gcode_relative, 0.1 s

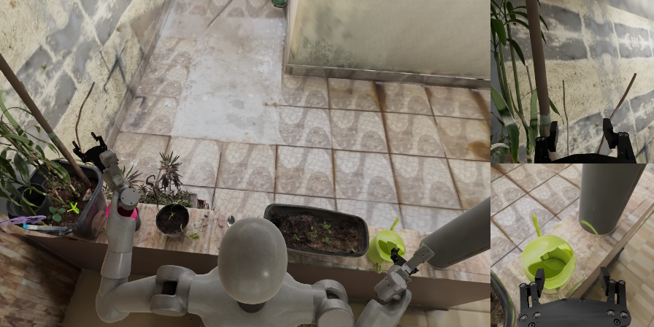R 238 -598 278, 58 -58 -58, -71 -70 0, 71. L 433 607 615, 63 68 37, 76 -63 -12, 58. Camera -141 23 1454, 54 3 -84, 9 -100 2

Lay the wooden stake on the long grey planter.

T1 G91 G1 X-1.0 Y-0.3 Z-0.7 A-0.2 B0.5 C0.1 S70.6
T2 G91 G1 X-2.0 Y12.5 Z-3.7 A0.6 B-0.8 C1.8 S58.1
